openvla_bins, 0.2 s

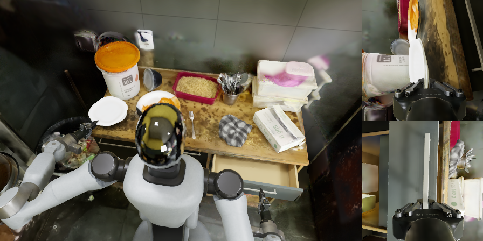R 411 365 1296, 7 -62 78, 2 -78 -63, 13. L -473 10 1423, 46 -48 75, -15 79 59, 12. Camera 1205, 0 -59 -81

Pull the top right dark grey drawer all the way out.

127 135 123 128 128 128 0 128 127 126 130 128 129 0
